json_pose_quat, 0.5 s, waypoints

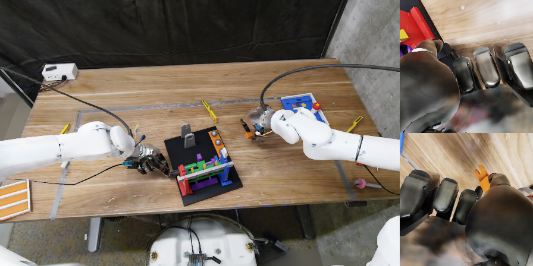R 536 -202 81, -1 -9 -100, -99 -16 3, 20, tips -16 -151 237, -16 -179 239, 3 -143 142, 23 -147 143, 40 -148 124. L 422 109 36, -57 -47 -67, 65 24 -72, 15, tips -40 154 229, -41 179 230, -19 151 138, 1 153 133, 18 163 120. Camera 34 36 875, 55 -5 -83, -10 -100 0
{"right": {"position": [0.536, -0.202, 0.081], "rotation": [0.038, 0.763, -0.645, 0.022], "gripper": 0.020, "thumb": [-0.016, -0.151, 0.237], "index": [-0.016, -0.179, 0.239], "middle": [0.003, -0.143, 0.142], "ring": [0.023, -0.147, 0.143], "little": [0.040, -0.148, 0.124]}, "left": {"position": [0.422, 0.109, 0.036], "rotation": [0.130, -0.484, -0.775, 0.384], "gripper": 0.015, "thumb": [-0.040, 0.154, 0.229], "index": [-0.041, 0.179, 0.230], "middle": [-0.019, 0.151, 0.138], "ring": [0.001, 0.153, 0.133], "little": [0.018, 0.163, 0.120]}}

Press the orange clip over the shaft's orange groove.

{"right": {"position": [0.515, -0.167, 0.113], "rotation": [-0.075, 0.756, -0.640, -0.115], "gripper": 0.000}, "left": {"position": [0.428, 0.110, 0.038], "rotation": [0.123, -0.485, -0.778, 0.380], "gripper": 0.000}}
